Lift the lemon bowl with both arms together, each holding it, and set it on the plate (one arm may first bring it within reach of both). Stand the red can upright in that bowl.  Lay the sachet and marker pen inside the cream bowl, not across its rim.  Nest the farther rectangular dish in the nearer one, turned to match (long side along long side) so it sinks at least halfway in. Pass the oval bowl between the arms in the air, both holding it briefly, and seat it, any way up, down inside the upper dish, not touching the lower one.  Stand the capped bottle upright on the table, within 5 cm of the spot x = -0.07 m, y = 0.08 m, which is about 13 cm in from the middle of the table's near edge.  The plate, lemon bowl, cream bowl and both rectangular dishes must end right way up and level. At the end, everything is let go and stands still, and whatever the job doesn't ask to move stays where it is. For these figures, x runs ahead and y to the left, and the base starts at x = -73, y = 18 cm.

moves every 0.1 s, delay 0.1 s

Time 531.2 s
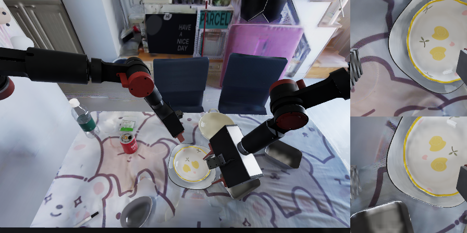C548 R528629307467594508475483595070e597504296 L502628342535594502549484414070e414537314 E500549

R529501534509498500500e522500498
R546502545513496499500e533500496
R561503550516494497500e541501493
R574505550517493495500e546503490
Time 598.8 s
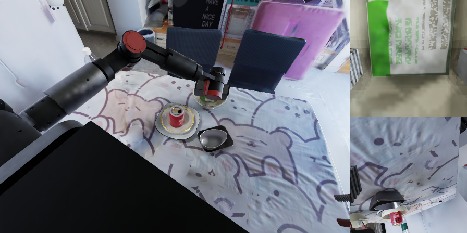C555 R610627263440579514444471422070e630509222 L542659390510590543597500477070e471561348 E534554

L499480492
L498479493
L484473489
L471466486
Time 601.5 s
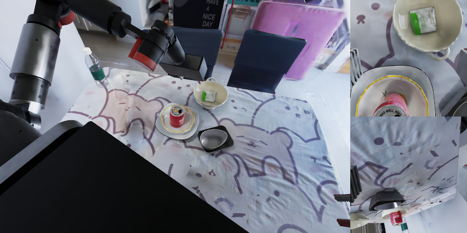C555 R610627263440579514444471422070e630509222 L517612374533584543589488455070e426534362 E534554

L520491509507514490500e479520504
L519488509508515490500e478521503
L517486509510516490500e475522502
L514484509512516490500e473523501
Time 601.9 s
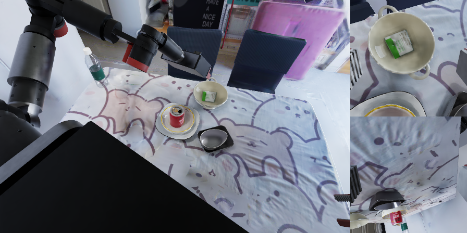C555 R610627263440579514444471422070e630509222 L526608378554573542574483435070e417542364 E534554

L511483507514517491500e472523499
L507481506516517491500e470522497
L502480504518517492500e469522494
L498481502520517493500e468522492
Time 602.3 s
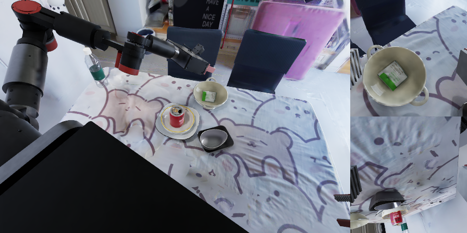C555 R610627263440579514444471422070e630509222 L530600381573555540552492415070e405551363 E534554

L494482499522517494500e467520490
L489484495525517496500e466519487
L485487491526517498500e466517485
L482491487527516500500e466515483
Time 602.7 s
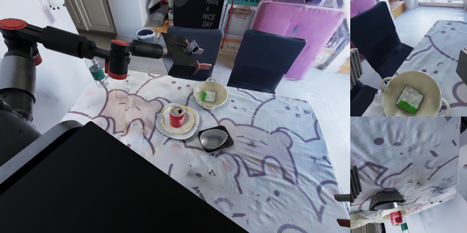C555 R610627263440579514444471422070e630509222 L527592379586537535528522407070e391560358 E534554

L479496483528516501500e466513481
L476501479529517503500e466510478
L473508476530517505500e466507476
L471514473531517507500e468504475
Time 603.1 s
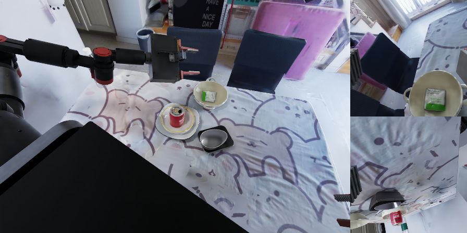C555 R610627263440579514444471422070e630509222 L518591370593527525504561421070e377564350 E534554

L468521470531518510500e469501473
L466527468530518511500e470498472
L463533468529518512500e472496471
L459540468528519515500e474492472
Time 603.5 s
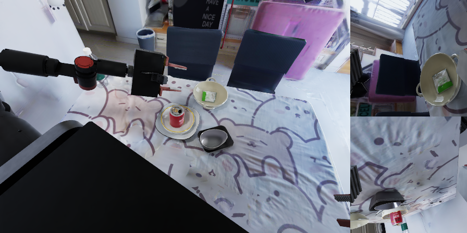C555 R610627263440579514444471422070e630509222 L505601357594532513475588460070e364565338 E534554

L455542469527519517500e476490471
L451545471527520518500e479489471
L447548473525521519500e481486472
L443548475521521520500e484484473
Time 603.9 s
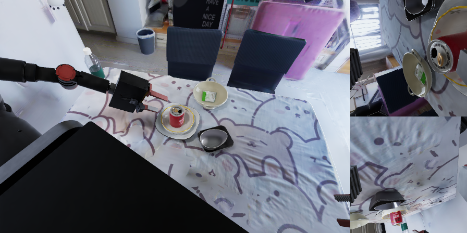C555 R610627263440579514444471422070e630509222 L485619343585553502447584508070e355561326 E534554

L439548476520521521500e486482474
L436544479518520521500e488481475
L433540482516520521500e490480476
L431536486514520521500e492480478
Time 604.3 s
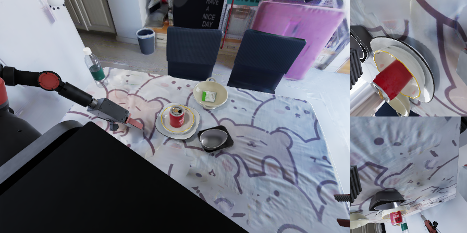C555 R610627263440579514444471422070e630509222 L459639333564577497434557549070e349553316 E534554

L431530488512519521500e494481480
L433524490510517521500e495482482
L435519493508516520500e497482484
L438514495507516518500e498482485
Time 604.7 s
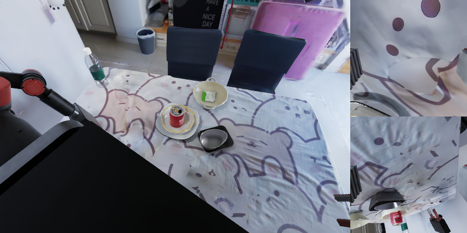C555 R610627263440579514444471422070e630509222 L430651328536593498438526574070e347546307 E534554

L442510495505514517500e499483486
L447506497504512516500e500486488
L455502498503511513500e500487490
L462500499502509511500e501488492
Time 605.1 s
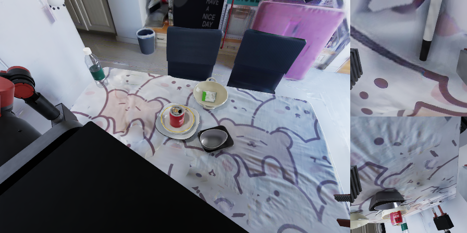C555 R610627263440579514444471422070e630509222 L407655326512599499450507587070e346540302 E534554

L470500499502506509500e501491494
L479499500502504506500e500494496
L488499500501503504500e500497497
L495500500e500500500
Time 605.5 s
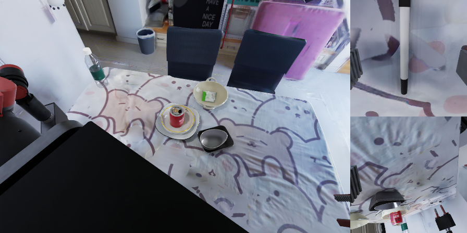C555 R610627263440579514444471422070e630509222 L396655326501600501458499591070e346536299 E534554

L499500501
hold
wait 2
L501501500500500499495
L502503500500500499495
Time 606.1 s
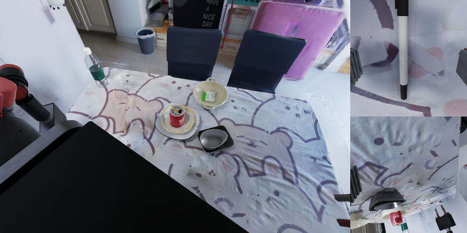C555 R610627263440579514444471422070e630509222 L395655326499600501459499591069e346536299 E534554

L501504500500500500493
L501504499500500500493
L501504499500500500493
L502504500500500500493
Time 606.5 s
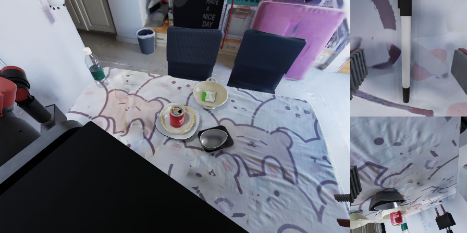C555 R610627263440579514444471422070e630509222 L395656325499600501459499591061e346537300 E534554

L502504500500500500493
L501505499500500500493
L501505499500500500493
L501504499500500499493
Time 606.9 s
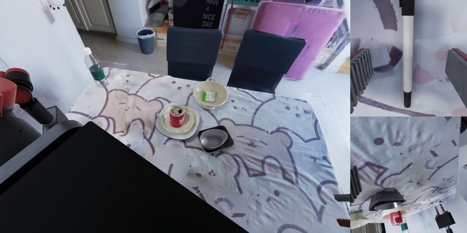C555 R610627263440579514444471422070e630509222 L395658325499600501458499591052e347538302 E534554

L501504500500500499493
L501504500500500500493
L502504499500500500493
L502504499500500500493
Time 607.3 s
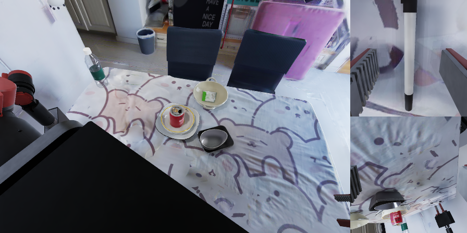C555 R610627263440579514444471422070e630509222 L396660325500600501458499591044e347539304 E534554

L501504499500500500493
L501504500500500500493
L500504500500500500493
L500505500500500499495e502499507
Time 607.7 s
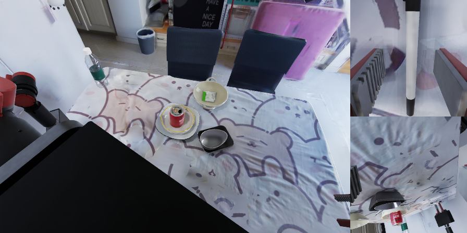C555 R610627263440579514444471422070e630509222 L396662324499600501458499591035e347541305 E534554

L500505500e502499507
L500505499
L500504500
L500504500
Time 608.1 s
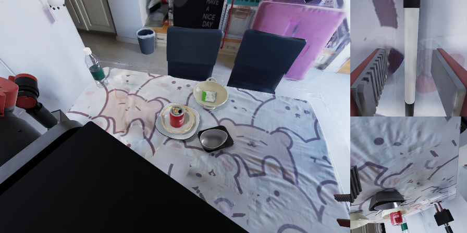C555 R610627263440579514444471422070e630509222 L397664325500600501458499591032e347541307 E534554

L500504500
L500505499
L500504499
L500502500
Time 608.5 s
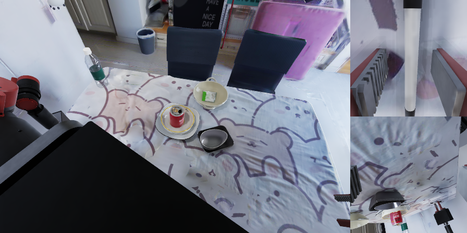C555 R610627263440579514444471422070e630509222 L397665325500600501458499591032e347542308 E534554

hold
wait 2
L500500500500500500495
L500500500500500500495
L500500500500500500493
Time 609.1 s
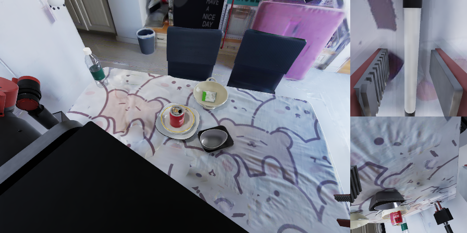C555 R610627263440579514444471422070e630509222 L397666325500600501458499591029e347542309 E534554

L500500500500500500493
L500500500500500500493
L500500500500500500493
L500500500500500500493
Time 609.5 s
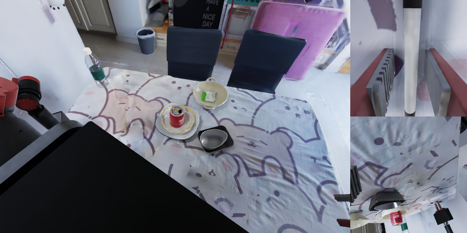C555 R610627263440579514444471422070e630509222 L397666325500600501458499591021e347542309 E534554

L501500500500500500493
L500500500500500500493
L500499500500500500494
L500499500500500500495
